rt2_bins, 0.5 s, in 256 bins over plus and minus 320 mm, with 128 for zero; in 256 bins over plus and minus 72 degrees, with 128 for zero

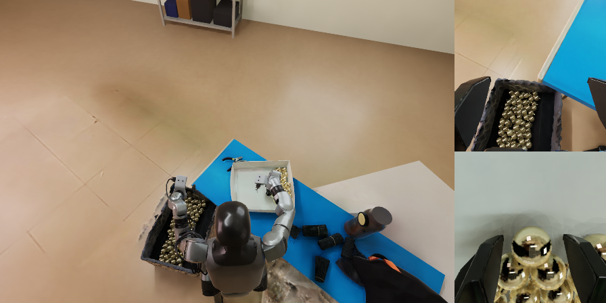R 343 -210 20, 1 1 -100, 93 -38 1, 48. L 358 228 92, 78 -17 -61, -22 -98 -1, 82. Camera -157 37 1233, 53 -2 -85, -3 -100 0

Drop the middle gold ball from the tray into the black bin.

0 128 128 127 128 128 128 121 128 128 128 128 128 128 0
